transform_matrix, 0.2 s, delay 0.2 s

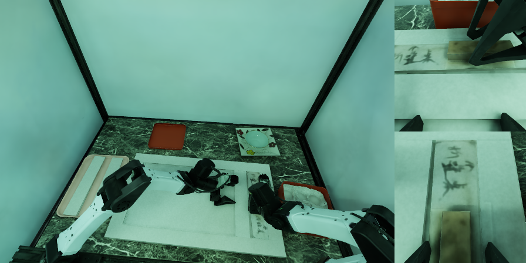R 279 -260 36, 64 -2 -77, -3 -100 0, 56. L 305 -157 23, -2 -90 -44, -100 3 0, 79. Camera -111 -31 817, 69 5 -72, 8 -100 1
right matrix: 0.765 -0.034 0.643 0.279 -0.025 -0.999 -0.024 -0.260 0.643 0.002 -0.766 0.036; gripper: 0.056
left matrix: -0.014 -1.000 -0.021 0.305 -0.438 0.025 -0.899 -0.157 0.899 -0.003 -0.438 0.023; gripper: 0.079

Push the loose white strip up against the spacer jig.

right matrix: 0.765 -0.033 0.643 0.279 -0.024 -0.999 -0.023 -0.260 0.643 0.002 -0.766 0.036
left matrix: -0.012 -1.000 -0.019 0.301 -0.468 0.022 -0.884 -0.166 0.884 -0.002 -0.468 0.016; gripper: 0.080
